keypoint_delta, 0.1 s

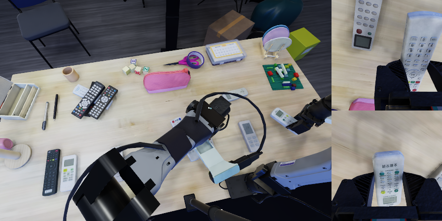R 517 591 207, -5 100 -8, -73 -9 -68, 50. L 80 590 146, -6 100 7, -90 -3 -43, 48. Camera 661, 0 91 41, 100 0 0

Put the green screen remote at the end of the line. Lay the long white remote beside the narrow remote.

R537513474472495477520504559 L528526494546500535468497487
